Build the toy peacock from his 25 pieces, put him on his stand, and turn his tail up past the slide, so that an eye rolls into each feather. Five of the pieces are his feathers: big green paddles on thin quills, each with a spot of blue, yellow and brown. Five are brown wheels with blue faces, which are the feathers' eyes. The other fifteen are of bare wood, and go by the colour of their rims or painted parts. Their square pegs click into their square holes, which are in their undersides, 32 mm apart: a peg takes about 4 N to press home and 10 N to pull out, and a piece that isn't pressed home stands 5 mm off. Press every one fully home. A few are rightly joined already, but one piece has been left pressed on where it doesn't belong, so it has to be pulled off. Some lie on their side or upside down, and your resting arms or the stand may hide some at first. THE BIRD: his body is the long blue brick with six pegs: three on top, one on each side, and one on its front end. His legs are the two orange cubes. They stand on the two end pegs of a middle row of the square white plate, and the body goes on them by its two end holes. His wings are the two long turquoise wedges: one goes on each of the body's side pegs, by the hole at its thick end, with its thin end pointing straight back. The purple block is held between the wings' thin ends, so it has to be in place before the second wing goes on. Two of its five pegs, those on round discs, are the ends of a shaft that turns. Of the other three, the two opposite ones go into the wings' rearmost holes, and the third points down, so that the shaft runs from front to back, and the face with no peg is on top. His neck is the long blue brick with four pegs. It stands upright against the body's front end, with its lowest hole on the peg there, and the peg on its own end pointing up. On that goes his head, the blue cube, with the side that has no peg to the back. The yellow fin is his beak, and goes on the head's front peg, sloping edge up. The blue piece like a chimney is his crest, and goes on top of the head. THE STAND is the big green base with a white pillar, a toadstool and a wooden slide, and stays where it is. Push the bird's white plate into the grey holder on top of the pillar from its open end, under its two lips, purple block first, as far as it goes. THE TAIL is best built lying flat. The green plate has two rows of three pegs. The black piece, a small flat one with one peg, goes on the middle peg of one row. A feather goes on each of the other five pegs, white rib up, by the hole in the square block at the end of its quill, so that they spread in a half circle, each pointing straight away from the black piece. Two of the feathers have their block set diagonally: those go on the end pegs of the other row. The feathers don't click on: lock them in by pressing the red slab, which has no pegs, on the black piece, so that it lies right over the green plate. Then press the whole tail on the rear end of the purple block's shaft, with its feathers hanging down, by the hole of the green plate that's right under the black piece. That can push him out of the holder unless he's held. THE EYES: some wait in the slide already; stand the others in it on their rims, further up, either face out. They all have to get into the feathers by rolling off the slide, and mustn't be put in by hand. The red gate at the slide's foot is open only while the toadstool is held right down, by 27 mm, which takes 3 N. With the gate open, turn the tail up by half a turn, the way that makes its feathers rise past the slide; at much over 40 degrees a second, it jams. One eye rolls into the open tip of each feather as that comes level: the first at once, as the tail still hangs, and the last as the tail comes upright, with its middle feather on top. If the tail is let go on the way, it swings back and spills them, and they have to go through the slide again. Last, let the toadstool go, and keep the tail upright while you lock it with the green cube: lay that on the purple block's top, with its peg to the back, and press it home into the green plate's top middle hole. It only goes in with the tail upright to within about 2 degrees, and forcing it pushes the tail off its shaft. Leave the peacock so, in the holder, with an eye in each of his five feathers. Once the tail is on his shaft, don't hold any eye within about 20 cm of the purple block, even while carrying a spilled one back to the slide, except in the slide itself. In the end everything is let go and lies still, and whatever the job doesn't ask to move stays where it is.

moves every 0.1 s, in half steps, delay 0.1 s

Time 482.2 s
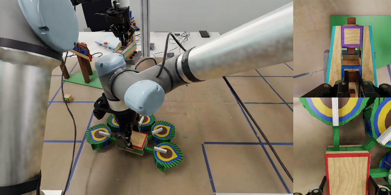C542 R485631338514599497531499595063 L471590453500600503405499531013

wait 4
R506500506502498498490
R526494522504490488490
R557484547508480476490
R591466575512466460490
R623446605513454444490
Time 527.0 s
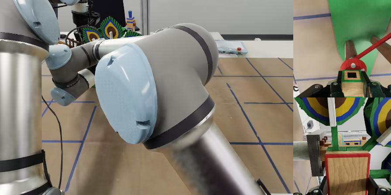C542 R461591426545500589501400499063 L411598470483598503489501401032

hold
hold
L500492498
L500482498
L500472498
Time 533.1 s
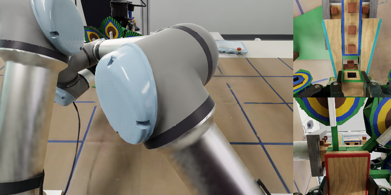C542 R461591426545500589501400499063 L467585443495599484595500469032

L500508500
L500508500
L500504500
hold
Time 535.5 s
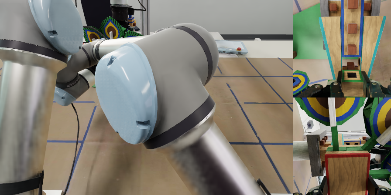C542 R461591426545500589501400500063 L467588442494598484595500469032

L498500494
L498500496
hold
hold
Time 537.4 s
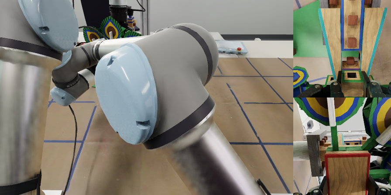C542 R461591426545500589501400499063 L466588440495599484595500470032

L498500494
L498500494
L498500494
L498500494
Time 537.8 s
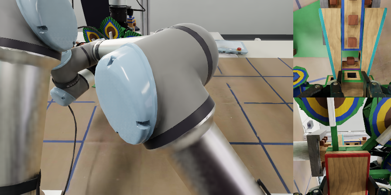C542 R461591426545500590501400499063 L466588439495599485595500469032

L498500494
L498500496
L498500496
L498500496
L498500496
L498500496
L498500496
hold
L500500500
hold
L500500502
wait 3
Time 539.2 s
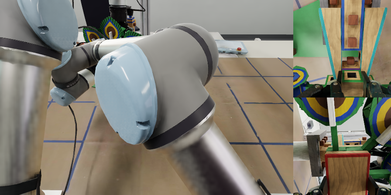C542 R461591426545500590501400499063 L466588440495599484595500469032

hold
hold
R500500500500500498519 L500500500502498500516
R500500500500500498519 L500500500502498500516
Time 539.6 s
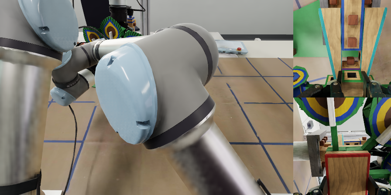C542 R461591426545500590501400499063 L466588440495599484595500469032

R500500500500500500519 L500500500502498500516
R500498498500500500519 L500498498500500500516
R496498490500500500515 L500488500500500500516
R492502482 L502478502
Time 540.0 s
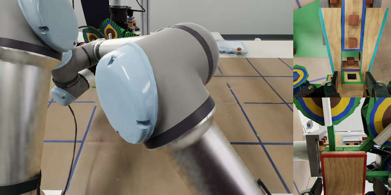C542 R461591426545500589500400499082 L466588440495599484595500470048

R490502482 L502476502
R488502478 L502474504
R488502478 L502476504
R488502478 L502478504
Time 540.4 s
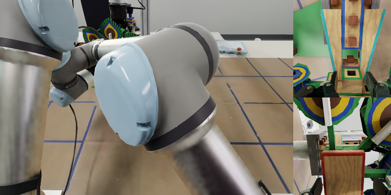C542 R460591424545499589500400499082 L466585440495599484595500470048

R488502478 L500478504
R488504478 L500478504
R490504480 L498480504
R490504482 L498482504
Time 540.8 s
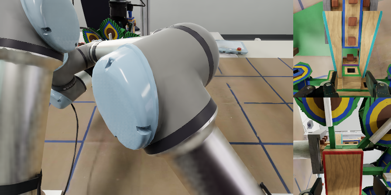C542 R459591422545499589500400499082 L466583440495599484595500470048

R492502486 L496484504
R494502490 L494486504
R496502494 L494488504
R496502496 L494490504
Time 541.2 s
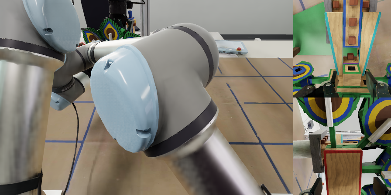C542 R459591420545499589500400499082 L466581441495599484595500470048

R498502496 L494490504
L494492504
L494494504
L494494504
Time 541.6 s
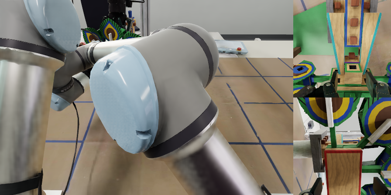C542 R458591420545500589500400499082 L465579441495599484595500470048

L494494504
L494494504
L494494504
L494496502
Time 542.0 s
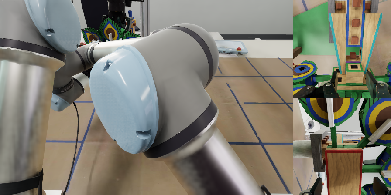C542 R458591420545500589500400499082 L465579442495599484595500470048

L494496502
L494496502
L494494502
L494494504
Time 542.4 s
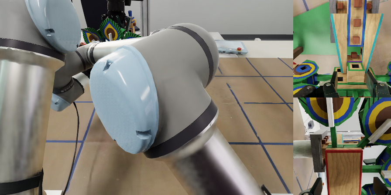C542 R458591420545500589500400499082 L464578442495599484595500470048

L496496504
L496496502
L498498502
hold
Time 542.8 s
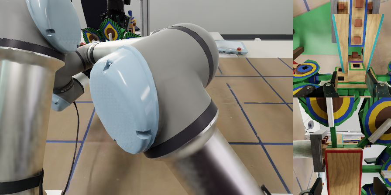C542 R458591420545500589500400499082 L464577442495599484595500470048

hold
hold
hold
hold
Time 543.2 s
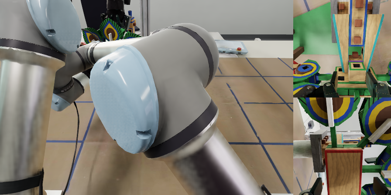C542 R458591420545500589500400499082 L464577442495599484595500470048

hold
hold
hold
hold
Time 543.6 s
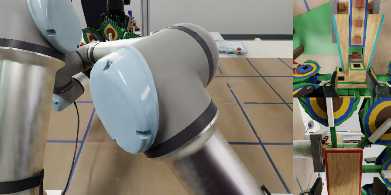C542 R458591420545500589500400499082 L464577442495599484595500470048

hold
hold
hold
hold
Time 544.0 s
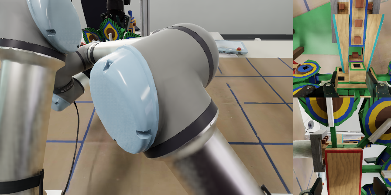C542 R458591420545500589500400499082 L464577442495599484595500470048

hold
hold
hold
hold
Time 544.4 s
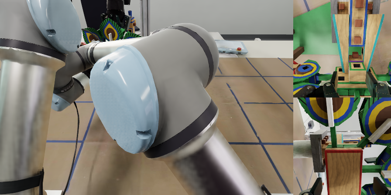C542 R458591420545500589500400499082 L464577442495599484595500470048

done
